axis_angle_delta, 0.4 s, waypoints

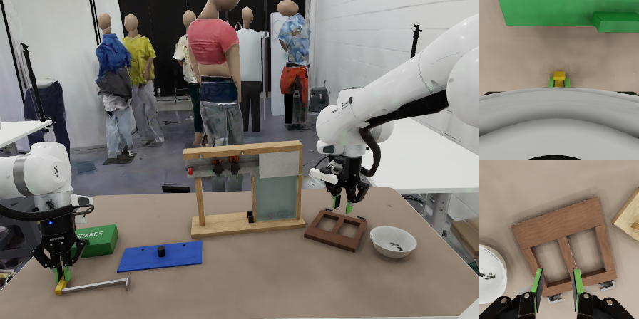R 542 -319 93, -6 3 -100, 79 61 -3, 40. L 380 452 19, -37 -7 -93, 18 -98 0, 16. Camera -268 -27 581, 93 1 -37, -1 -100 -4

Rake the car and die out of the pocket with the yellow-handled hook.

right position: -2.9 1.4 2.4; rotation: -0.02 -0.09 -1.00 17.0; gripper: 4.0
left position: 0.0 0.0 0.0; rotation: 0.76 0.35 0.55 0.1; gripper: 0.0
